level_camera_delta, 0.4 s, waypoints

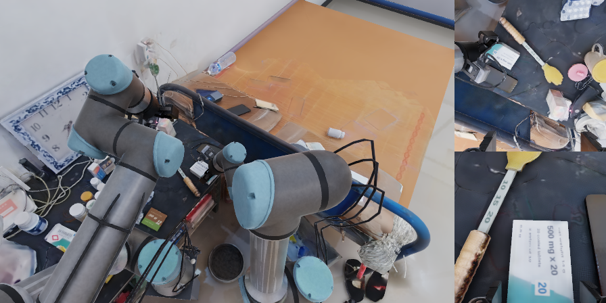R -66 964 541, -35 91 25, 58 0 81, 82. L -202 571 516, 5 89 46, -100 1 9, 88. Camera 1177, 2 83 56, 100 -2 0

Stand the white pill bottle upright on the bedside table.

R528425508497510503501
